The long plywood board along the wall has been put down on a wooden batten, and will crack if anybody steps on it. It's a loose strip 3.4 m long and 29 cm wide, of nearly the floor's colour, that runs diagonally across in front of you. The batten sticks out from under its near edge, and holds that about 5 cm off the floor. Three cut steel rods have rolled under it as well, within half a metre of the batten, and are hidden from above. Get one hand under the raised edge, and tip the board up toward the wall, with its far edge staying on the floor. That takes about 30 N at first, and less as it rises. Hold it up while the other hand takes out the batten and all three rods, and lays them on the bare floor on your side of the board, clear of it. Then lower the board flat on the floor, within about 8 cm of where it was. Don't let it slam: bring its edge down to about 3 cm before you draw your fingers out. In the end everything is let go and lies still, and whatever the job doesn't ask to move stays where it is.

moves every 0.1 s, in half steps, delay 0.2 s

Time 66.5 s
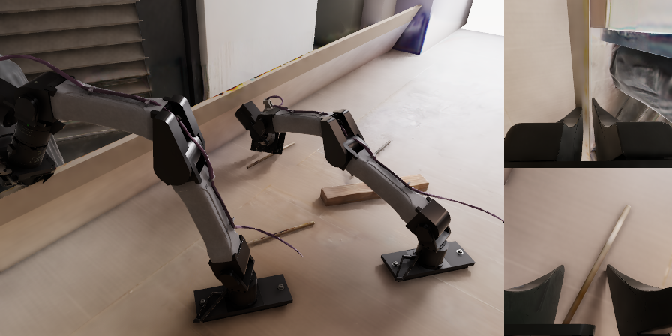C535 R516683541526559577595498469060 L385626415448585499432460561010

R499518494 L496520497
R499518494 L496520497
R499518494 L496520497
R499518494 L496520497
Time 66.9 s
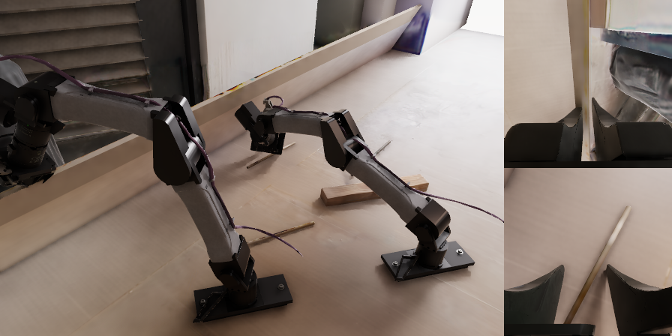C535 R516683541526558577595499469060 L385626415448585499432460561010

R499516494 L496520497
R499516494 L496520497
R499516494 L496520497
R499516494 L496520497
R501516494 L496520497
R501516494 L496520497
R501516494 L496520497
R501516494496498499460 L496520497
R501514494496498499460 L496520497
R501516494496498499460 L496520497
R501514494494498501479 L496520497
R501516494494498501487 L496520497
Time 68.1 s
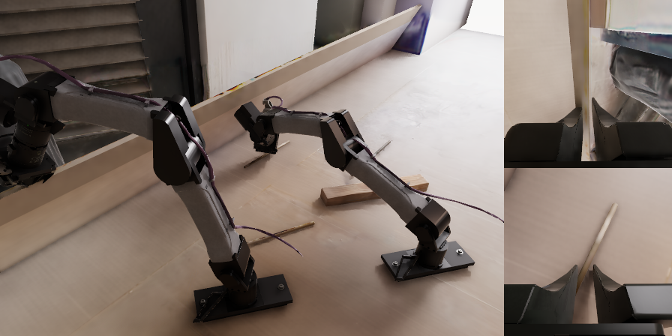C535 R516683541526557578595499469018 L385626415448585499432460561010

R501514494494498501492 L496520497
R501514494494498501492 L496520497
R501514494494498501492 L496520497
R515470488494498501492 L496520497
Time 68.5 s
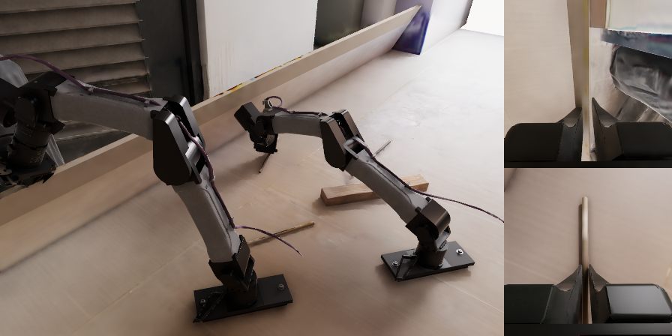C535 R516683541526557578595499469009 L385626415448585499432460561010

R530426484494498501492 L496520497
R544390481 L496520497
R551352488500502504492 L496520497
R535354504509502509492 L496520497
R519356524518504514492 L496520497
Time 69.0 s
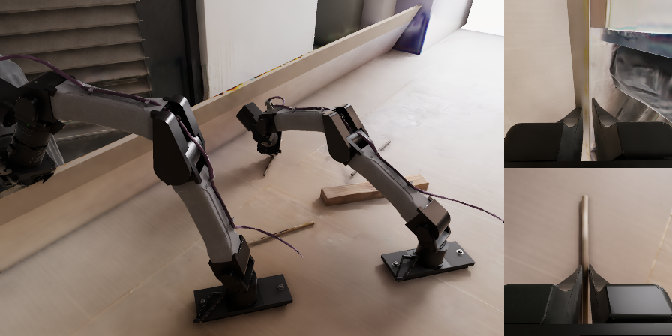C535 R520683536527562573595492471009 L385626415448585499432460561010

R514360535524506515492 L496520497
R513362537526508515492 L496520497
R513362537526508515492 L496520497
R513362537526508515492 L496520497
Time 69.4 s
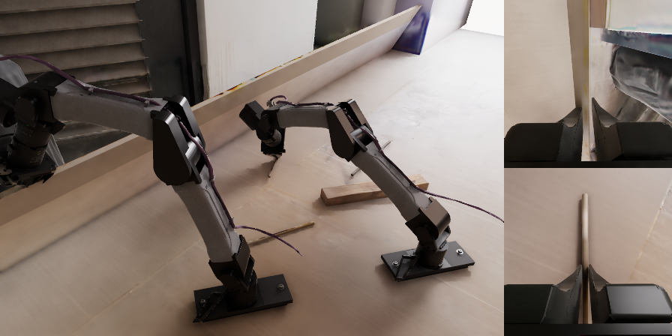C535 R522682532527566570596489474009 L385626415448585499432460561010

R537352526526514513492 L496520497
R533360520526512511492 L496520497
R549376506523516509492 L496520497
R548408498519516506492 L496520497
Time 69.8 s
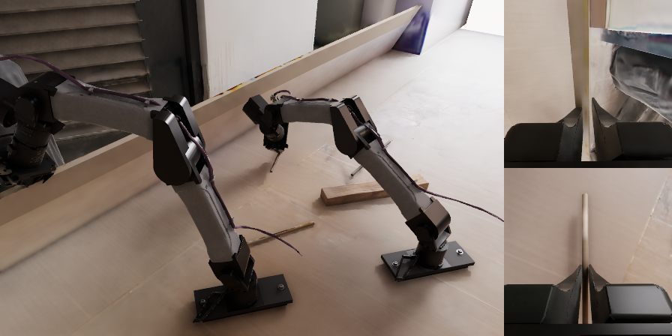C535 R525676534526566571596492472009 L385626415448585499432460561010

R565436490515520504492 L496520497
R577444489517524506492 L496520497
R587442487517528506492 L496520497
R562434498519524508492 L496520497
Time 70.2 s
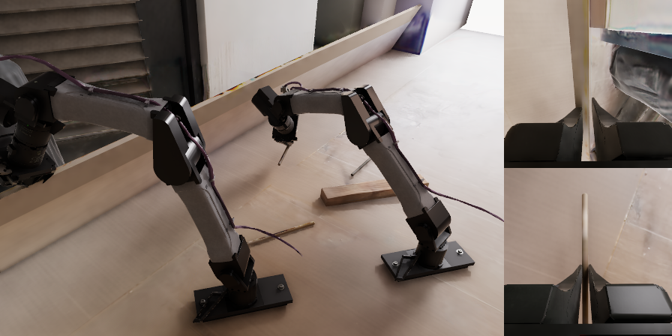C535 R533671531530565570594492467009 L385626415448585499432460561010

R560436499523524507492 L496520497
R567444492521526507492 L496520497
R583452484519528506492 L496520497
R562446496521524506492 L496522497
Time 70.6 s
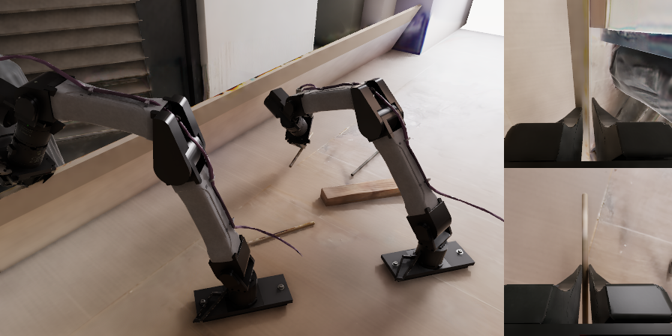C535 R544671528537565567591492459009 L385626415448585499432460561010

R562450498523524505492 L496520497
R566458494523524505492 L496520497
R573462489519524504492 L496520497
R572478493519522504492 L496520497
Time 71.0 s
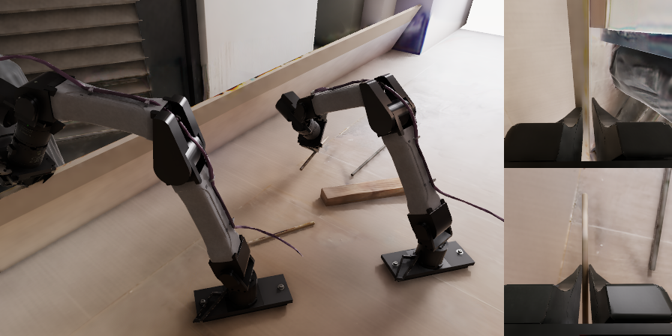C535 R554672524543565563586492450009 L385626415448585499432460561010

R560488499521518504492 L496520497
R542486499518512502492 L496520497
R534490500516510500492 L496520497
R525486505518508502492 L496520497
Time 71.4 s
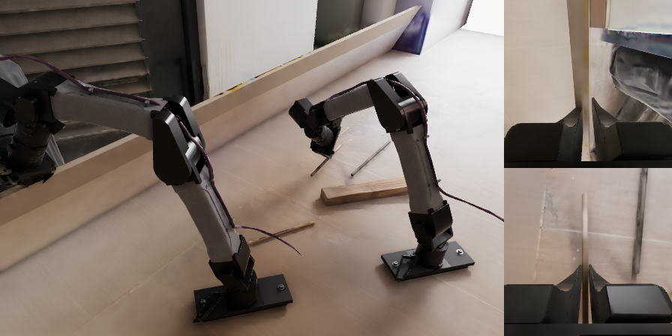C535 R565677521547564560582493443009 L385626415448585499432460561010

R523482507518506500492 L496520497
R521480507516506500492 L496520497
R517474510514506500492 L496520497
R513472510514504498492 L496520497
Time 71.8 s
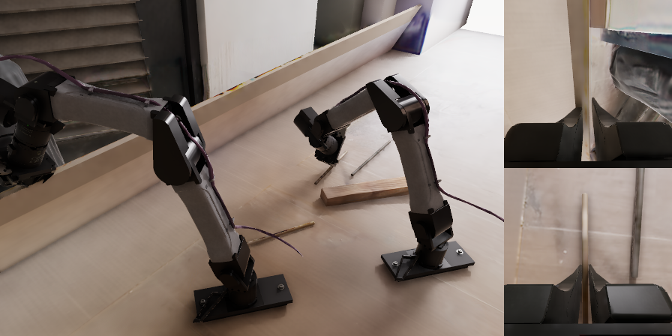C535 R568683520548564560581495442009 L385626415448585499432460561010

R513474508512504499492 L496520497
R513480506512504497492 L496520497
R515486506510504497492 L496520497
R517490506510504497492 L496520497
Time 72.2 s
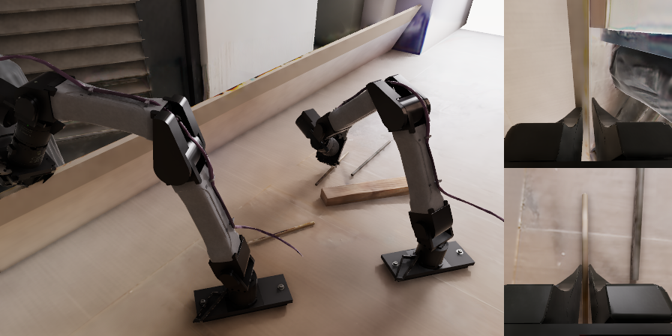C535 R569683520547563562581496441009 L385626415448585499432460561010

R518496502508504497492 L496520497
R516496500505504495536 L496520497
R516496498503504496536 L496520497
R516496498501504496527 L496520497
